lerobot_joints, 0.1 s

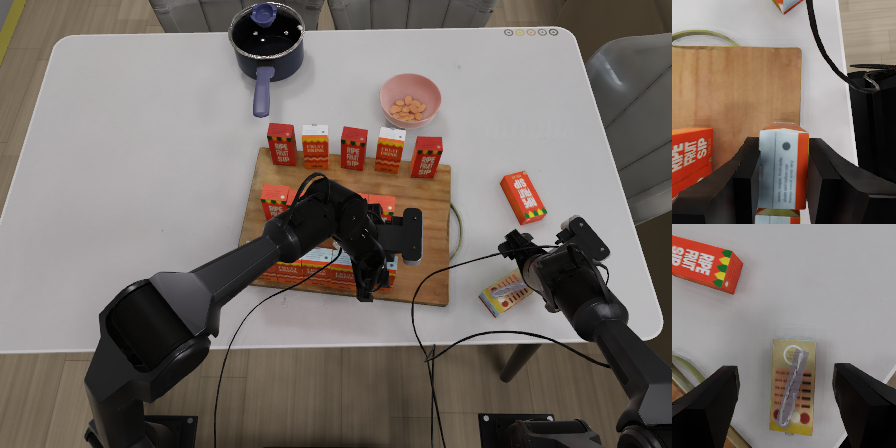R joints 1 77 -35 -22 34 75, 267 -333 84, 34 -21 -92, -81 -57 -17, 72. L joints -46 114 -93 -18 59 59, 266 -77 114, -3 -35 -93, -99 14 -2, 30. Camera -9 -1 863, 43 0 -90, -1 -100 0
{"right_j1.pos": 1.3, "right_j2.pos": 77.4, "right_j3.pos": -35.5, "right_j4.pos": -22.4, "right_j5.pos": 34.2, "right_j6.pos": 75.0, "right_grip.pos": 89, "left_j1.pos": -46.0, "left_j2.pos": 114.4, "left_j3.pos": -92.5, "left_j4.pos": -18.4, "left_j5.pos": 59.4, "left_j6.pos": 58.9, "left_grip.pos": 37}

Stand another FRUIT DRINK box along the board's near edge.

{"right_j1.pos": 1.3, "right_j2.pos": 77.4, "right_j3.pos": -35.3, "right_j4.pos": -22.5, "right_j5.pos": 34.1, "right_j6.pos": 75.1, "right_grip.pos": 89, "left_j1.pos": -46.0, "left_j2.pos": 114.6, "left_j3.pos": -92.7, "left_j4.pos": -18.3, "left_j5.pos": 59.6, "left_j6.pos": 58.8, "left_grip.pos": 30}
